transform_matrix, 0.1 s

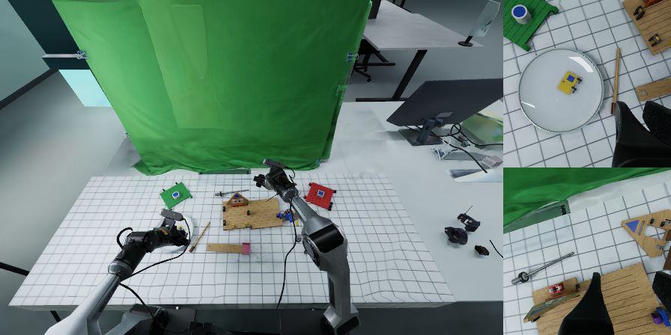R 490 -96 148, 50 7 -86, -19 -96 -19, 59. L 257 242 140, 46 -16 -87, -32 -95 1, 23. Camera -58 -43 899, 65 2 -76, 2 -100 -1
right matrix: 0.846 -0.191 0.498 0.490 -0.259 -0.963 0.071 -0.096 0.467 -0.189 -0.864 0.148; gripper: 0.059
left matrix: 0.830 -0.318 0.458 0.257 -0.272 -0.948 -0.164 0.242 0.486 0.012 -0.874 0.140; gripper: 0.023

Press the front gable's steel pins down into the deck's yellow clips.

right matrix: 0.818 -0.325 0.474 0.504 -0.337 -0.939 -0.061 -0.138 0.465 -0.110 -0.878 0.133; gripper: 0.060
left matrix: 0.830 -0.319 0.458 0.257 -0.273 -0.948 -0.164 0.242 0.486 0.011 -0.874 0.140
